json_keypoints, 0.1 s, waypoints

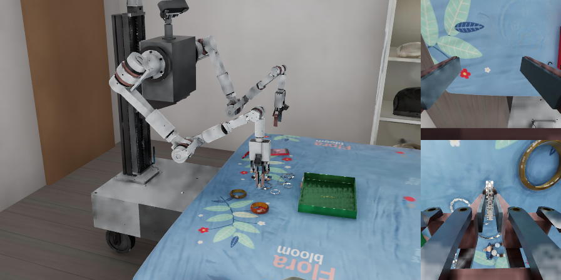R 600 -264 71, 5 -2 -100, -100 -2 -5, 13. L 511 412 120, -5 2 -100, -1 -100 -2, 78. Base. Head -26 50. Camera 1028 -1927 888, -35 87 -34, 93 37 0
{"right": {"points": [594.0, -261.9, 190.9, 616.2, -264.0, 71.9, 583.4, -264.7, 70.3]}, "left": {"points": [516.1, 409.1, 239.8, 510.3, 362.8, 118.9, 511.1, 461.0, 121.1]}, "base": [0.0, 0.0, 0.000], "head": [-0.461, 0.879]}

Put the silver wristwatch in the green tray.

{"right": {"points": [619.8, -258.4, 221.5, 639.3, -259.0, 102.7, 619.9, -263.4, 101.2]}, "left": {"points": [516.8, 409.1, 239.0, 510.9, 362.7, 118.1, 511.8, 460.9, 120.2]}, "base": [-0.1, -0.2, 0.000], "head": [-0.457, 0.876]}
